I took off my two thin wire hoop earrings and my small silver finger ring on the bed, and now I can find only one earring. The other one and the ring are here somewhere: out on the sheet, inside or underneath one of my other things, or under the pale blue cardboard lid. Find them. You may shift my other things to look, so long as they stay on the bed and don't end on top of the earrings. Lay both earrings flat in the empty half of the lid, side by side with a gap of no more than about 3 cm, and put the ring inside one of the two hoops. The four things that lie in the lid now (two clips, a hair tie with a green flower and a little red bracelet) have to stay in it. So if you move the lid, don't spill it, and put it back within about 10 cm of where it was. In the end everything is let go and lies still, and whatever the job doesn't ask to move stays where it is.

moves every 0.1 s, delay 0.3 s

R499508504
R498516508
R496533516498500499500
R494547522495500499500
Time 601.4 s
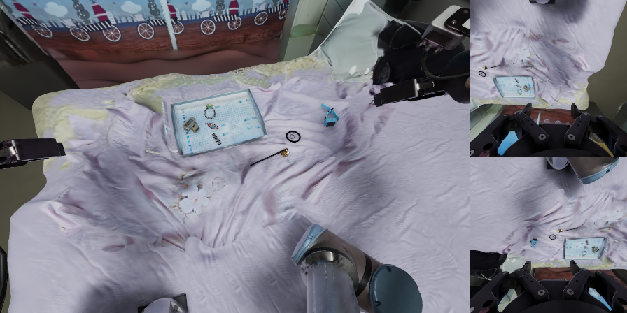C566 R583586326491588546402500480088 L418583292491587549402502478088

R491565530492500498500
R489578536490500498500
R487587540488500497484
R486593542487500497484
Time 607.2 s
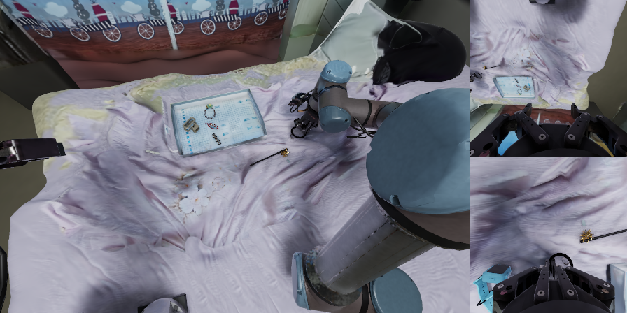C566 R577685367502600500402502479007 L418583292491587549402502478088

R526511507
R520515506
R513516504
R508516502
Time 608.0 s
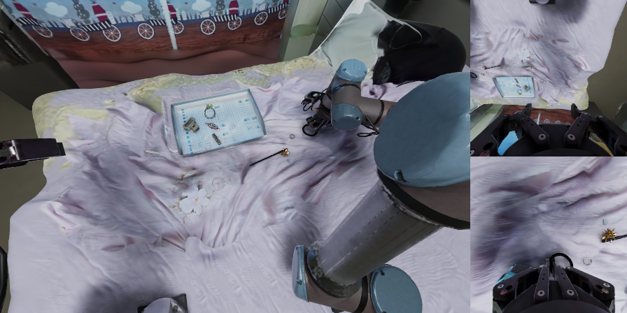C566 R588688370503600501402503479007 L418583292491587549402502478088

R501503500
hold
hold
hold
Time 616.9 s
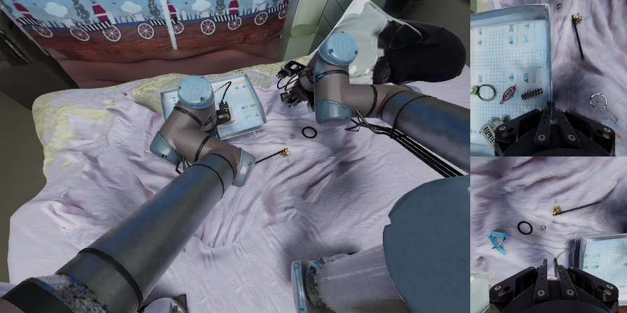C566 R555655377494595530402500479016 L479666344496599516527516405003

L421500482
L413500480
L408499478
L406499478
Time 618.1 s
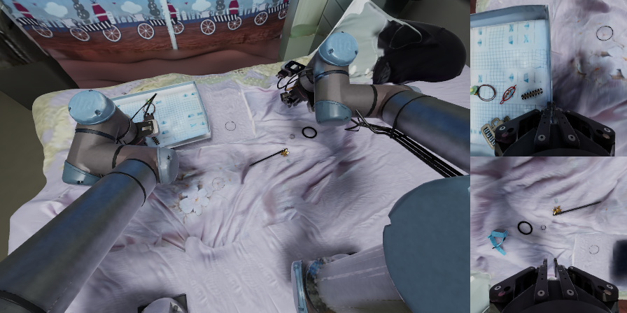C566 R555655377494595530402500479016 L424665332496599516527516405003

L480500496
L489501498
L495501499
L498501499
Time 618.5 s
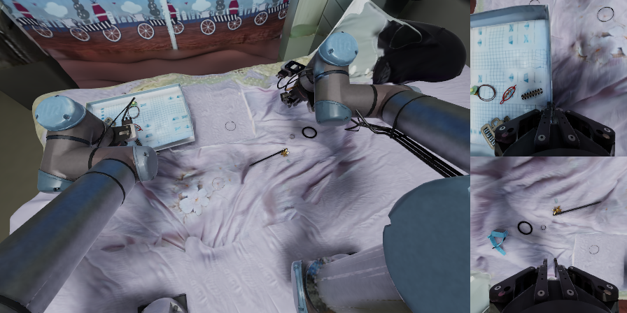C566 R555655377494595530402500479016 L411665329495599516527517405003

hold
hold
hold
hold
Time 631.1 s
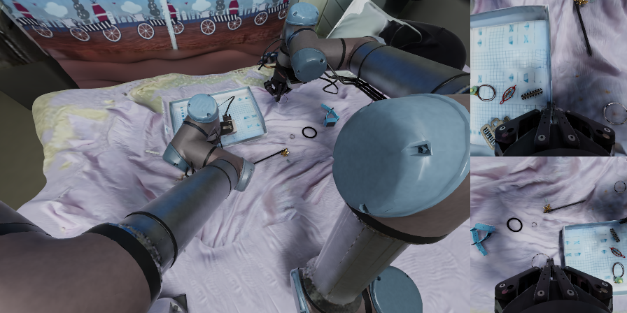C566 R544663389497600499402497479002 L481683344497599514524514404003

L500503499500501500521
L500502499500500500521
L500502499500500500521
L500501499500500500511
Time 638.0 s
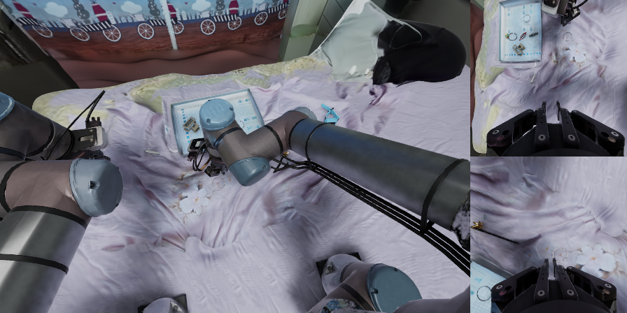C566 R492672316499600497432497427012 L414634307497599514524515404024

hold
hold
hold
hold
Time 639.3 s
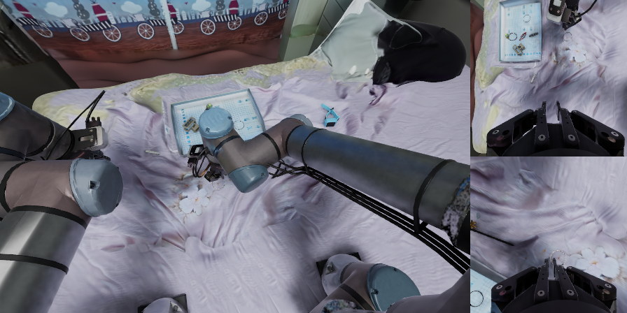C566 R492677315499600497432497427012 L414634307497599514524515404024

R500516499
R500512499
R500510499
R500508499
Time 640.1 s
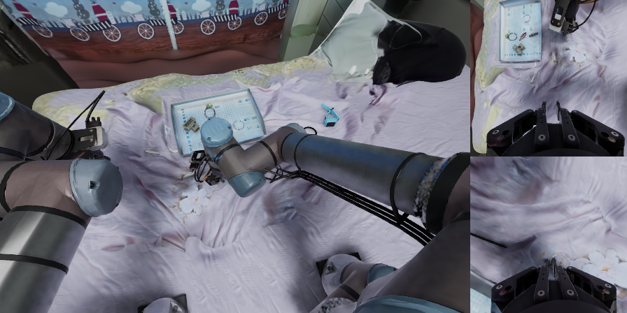C566 R491685314499600497432497427012 L414634307497599514524515404024

hold
hold
hold
R500500500
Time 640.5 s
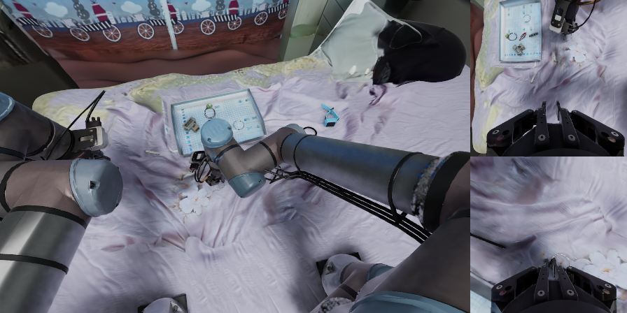C566 R491685314499600497432497427012 L414634307497599514524515404024

hold
R500499500
R500498500
hold
hold
R500499500
hold
hold
hold
hold
hold
R500500501
hold
hold
hold
hold
hold
R500502500
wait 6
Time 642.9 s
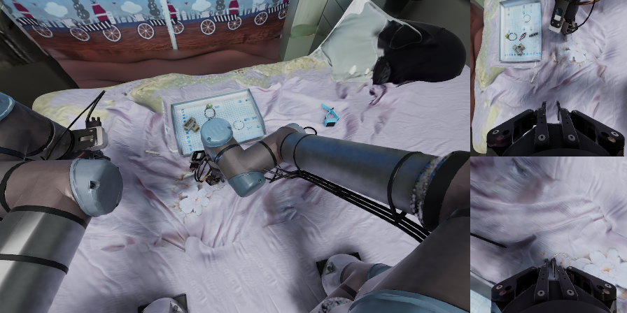C566 R491685314499600497432497427012 L414634307497599514524515404024

R500500499500500500488
R500500499500500500488
R500500499500500500488
hold
hold
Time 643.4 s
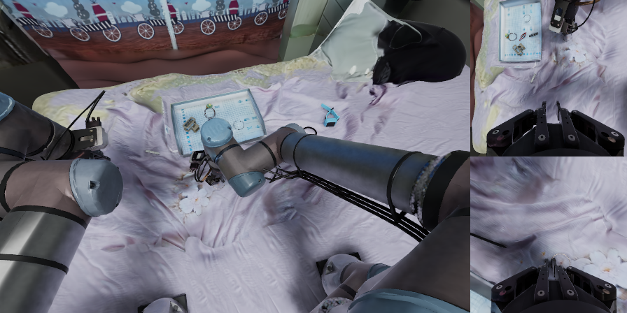C566 R491685314499600497432497427012 L414634307497599514524515404024

hold
hold
hold
hold
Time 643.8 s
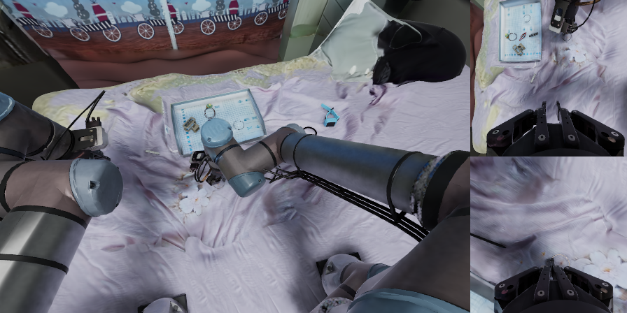C566 R491686314499600497432497427003 L414634307497599514524515404024

hold
R500493500
R500485501
R501469505500501500497
R502455510
R506450531501503500497
R511449551501505500497
R515460572501507500497
R519472587501508500497
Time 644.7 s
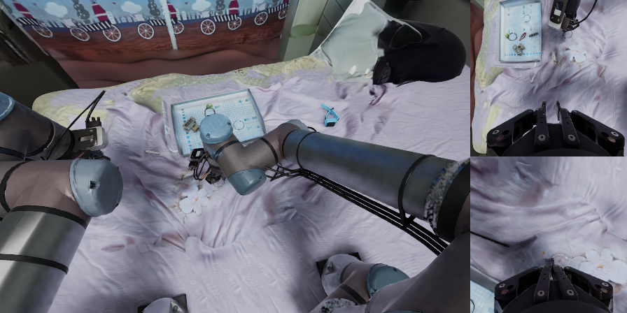C566 R492680315499600496432497427003 L414634307497599514524515404024

R520483594501509500497
R521492597501510499497
R521497596501510499497
R521499594501511499497
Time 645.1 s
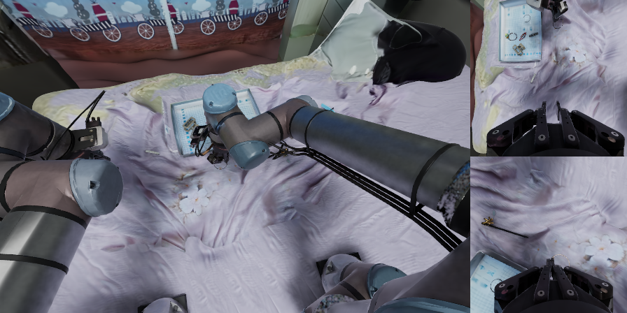C566 R495669332499600497428497431003 L414634307497599514524515404024

R520500589501511499497
R520501586501511500497
R518501581501511500497
R518502577501511500497
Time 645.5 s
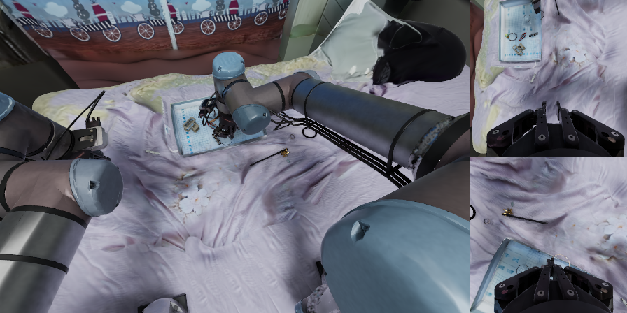C566 R499668352499600498423498437003 L414634307497599514524515404024

R516505571501511500497
R515509567501510499497
R514516559501509499497
R512523552501509499497
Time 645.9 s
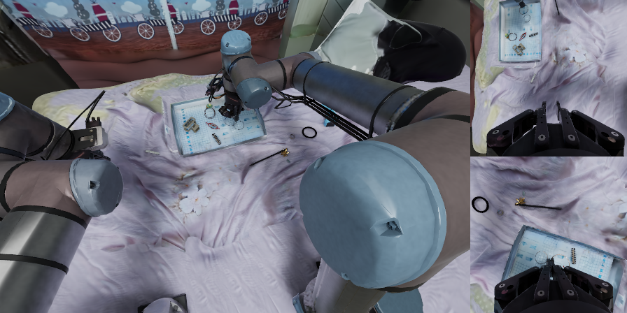C566 R503668372499600499417499444003 L414634307497599514524515404024

R510530541501507499497
R508535532500506500497
R506536522500504500497
R504536515
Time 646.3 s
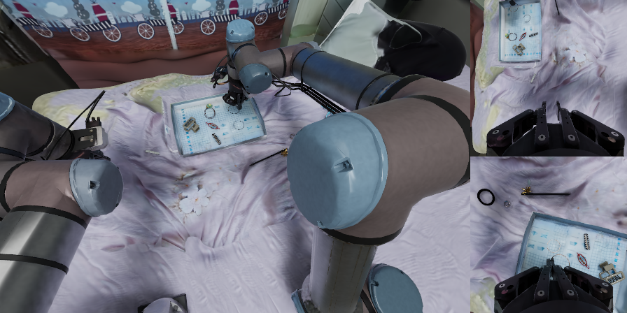C566 R507672387500600500413500451003 L414634307497599514524515404024

R502533509
R501530506
R501526504
R501524502
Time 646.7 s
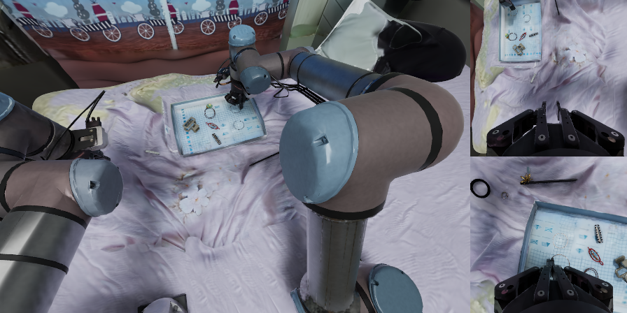C566 R508680392500600500411500454003 L414634307497599514524515404024

R501519501
R501516501
R501511501
R501507501
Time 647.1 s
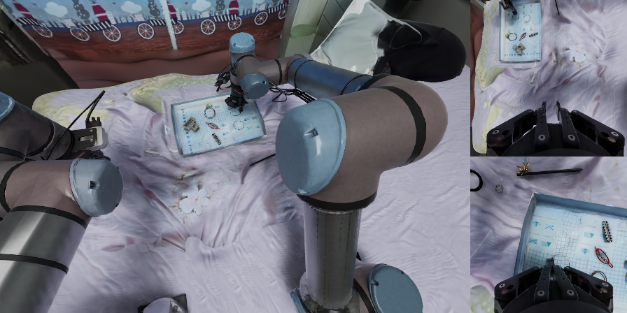C566 R508686393500600500411500454003 L414634307497599514524515404024

R501505501
R501503501
R501502501
R501501500
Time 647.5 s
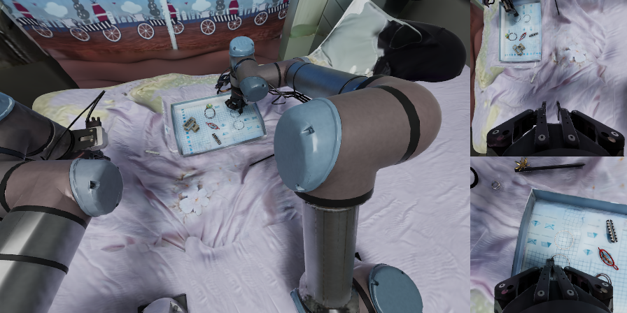C566 R508688393500600500411500454003 L414634307497599514524515404024

hold
hold
hold
hold
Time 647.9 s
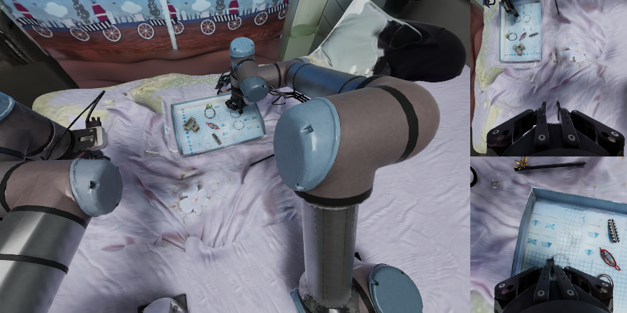C566 R508689393500600500411500454003 L414634307497599514524515404024

R500500500500500500514
R500499500500500500509
R500499500500500500509
R500499500500500500509
R500490500500501500500
R500480500500503500500
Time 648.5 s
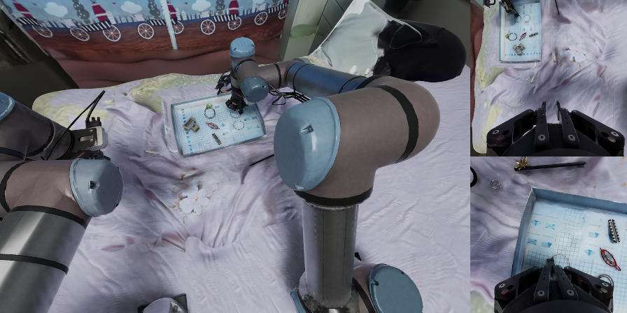C566 R508689393500600500411500454008 L414634307497599514524515404024

R507462497501514500500
R513446495501524500500
R536446483501538499500
R557452472501548499500
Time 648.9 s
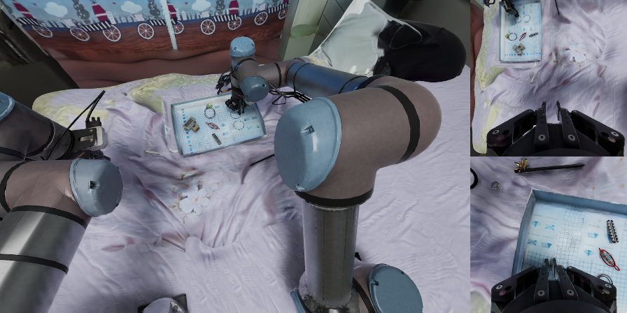C566 R508687393500600499410500456012 L414634307497599514524515404024

R576467462501557499508
R588479455501563499508
R594489452501567499512
R597494450501568499512
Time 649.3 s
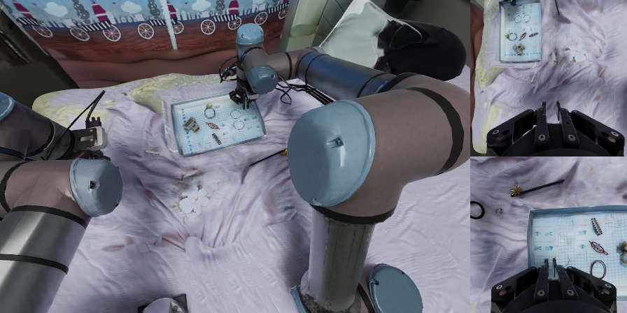C566 R518674388501600500401501487012 L414634307497599514524515404024

R596499450501566499510
R594502451501563499508
R582510457501554499505
R571517463501546499500
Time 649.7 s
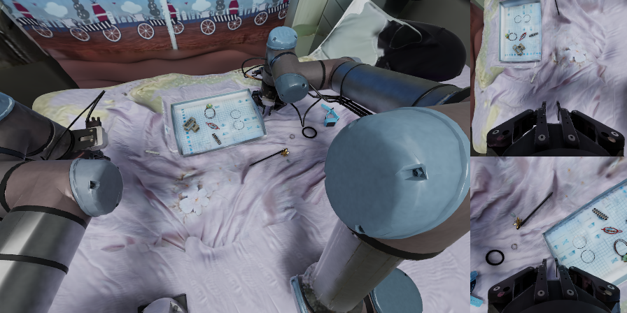C566 R541672377501600500409501542023 L414634307497599514524515404024

R550523474501532500500
R532526483500520500500
R518521491500511500500
R509514496500506500500
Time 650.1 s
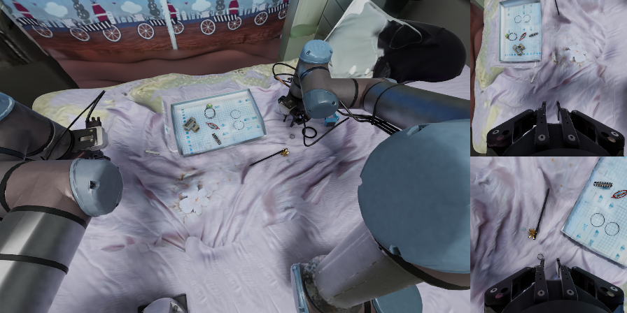C566 R558674368502600500433501574028 L414634307497599514524515404024

R504509498
R502505499
R501503500
R500502500
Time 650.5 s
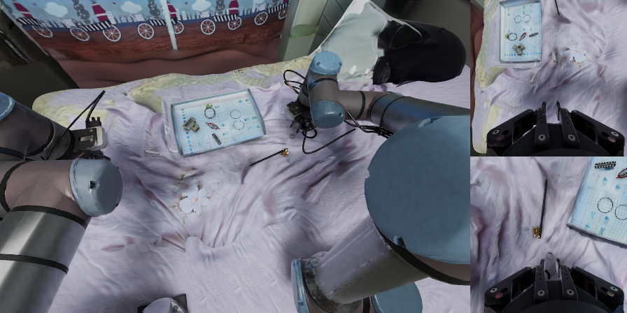C566 R564678365502600500443501582028 L414634307497599514524515404024

hold
hold
hold
hold
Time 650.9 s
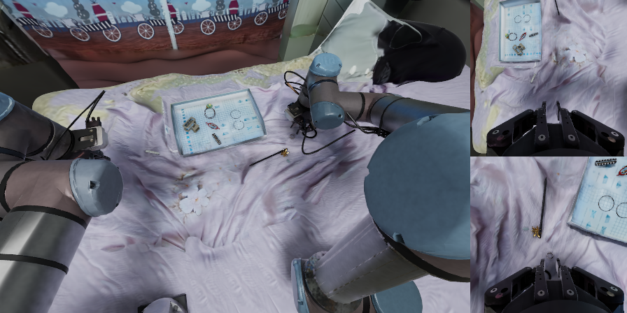C566 R564679365502600500444501583028 L414634307497599514524515404024

hold
R500507500
R500515500
R500522499
R500528499
R500529499
R501528499
R501525500
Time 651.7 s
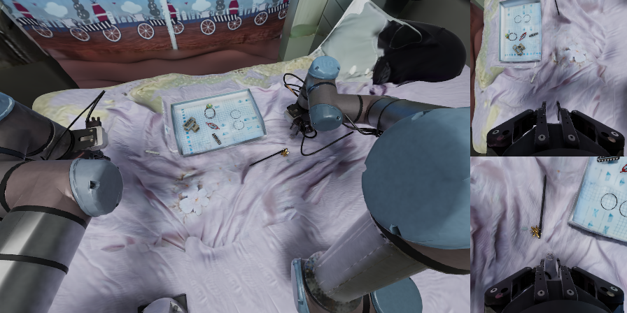C566 R564682365502600500444501583028 L414634307497599514524515404024

R501522500
R501518500
R501514500
R501511500
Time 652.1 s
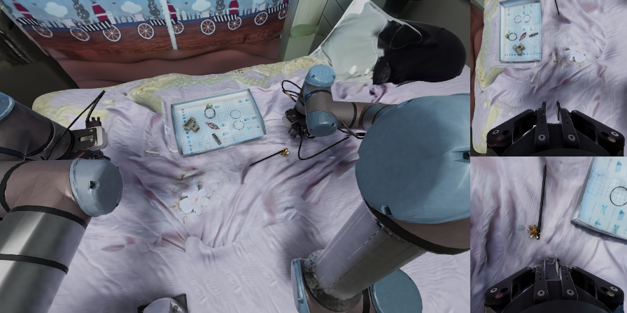C566 R564690364502600500444501583028 L414634307497599514524515404024

R500508500
R500507500
R500505500
R500504500
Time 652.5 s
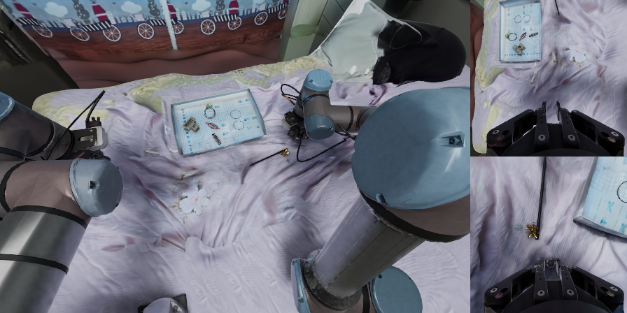C566 R564693364502600500444501583028 L414634307497599514524515404024

R500503499
R500500500
hold
R500495499
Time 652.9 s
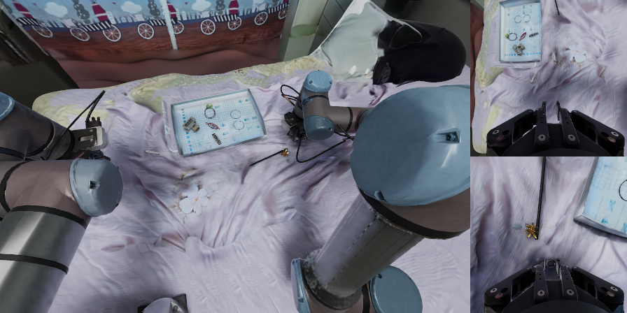C566 R564694365502600500444501583028 L414634307497599514524515404024

R500490497
R500489497
R500490499
R500493499
R500495500
R500497500
R500497500
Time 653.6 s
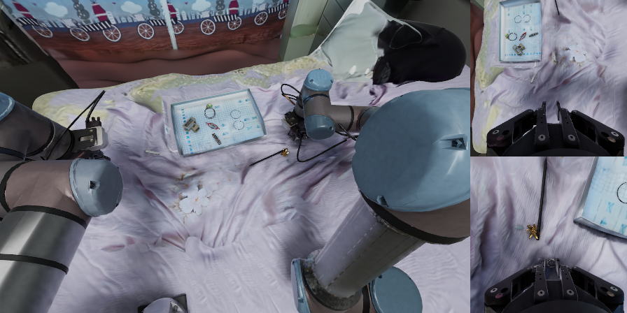C566 R564692364502600500444502583028 L414634307497599514524515404024

hold
hold
hold
hold
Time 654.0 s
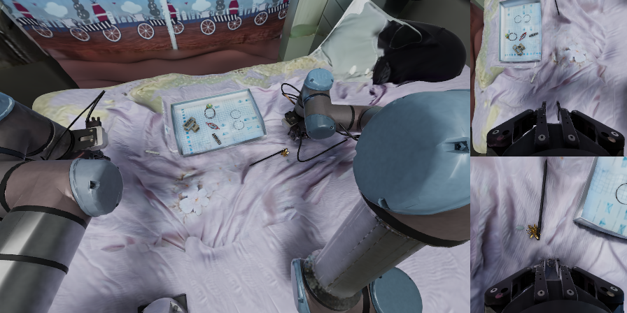C566 R564691364502600500444501583028 L414634307497599514524515404024

hold
hold
R500501500
R500502500
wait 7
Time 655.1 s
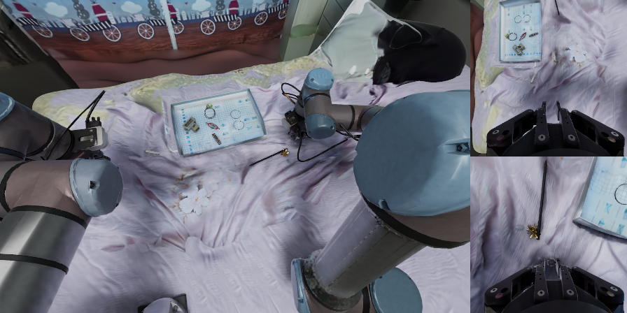C566 R564691364502600500444501583028 L414634307497599514524515404024

hold
hold
hold
R500500500
R500501500
hold
hold
hold
hold
hold
R500501500
hold
hold
hold
hold
hold
R500501500
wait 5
R500501500
